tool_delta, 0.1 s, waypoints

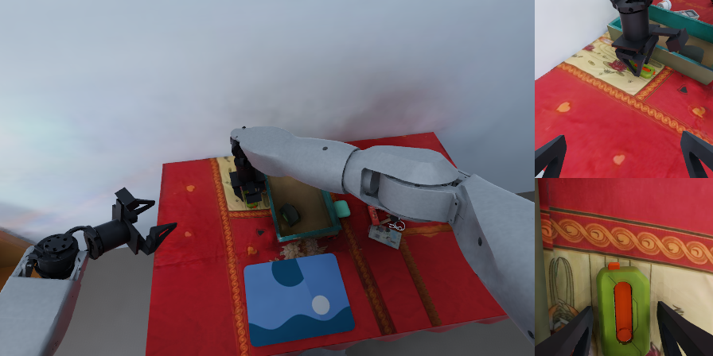R -62 755 420, 5 97 -24, -97 -1 -25, 50. L -264 587 275, 60 50 63, 73 -1 -68, 90. Base. Head -8 56. Camera 775, -1 84 54, 100 1 0

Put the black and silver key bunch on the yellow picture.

R506499498500500500502 L501500500501500500499 B500500500
